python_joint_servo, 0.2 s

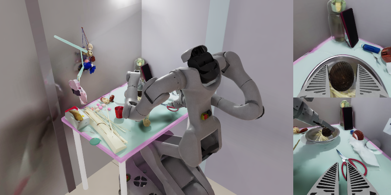R joints -136 5 -24 -155 -13 -37 -19, 319 -175 65, 78 -14 -61, -18 -98 0, 22. L joints 41 10 38 -96 -21 66 -8, 611 -133 56, 50 -53 -69, -72 -69 0, 85. Camera -841 1019 1248, 63 -53 -56, -65 -76 0
right.servo_j([-2.373, 0.093, -0.418, -2.699, -0.222, -0.639, -0.331])
right.gripper.move(0.022)
left.servo_j([0.714, 0.168, 0.670, -1.678, -0.366, 1.150, -0.137])
left.gripper.move(0.085)

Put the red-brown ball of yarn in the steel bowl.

left.gripper.move(0.087)
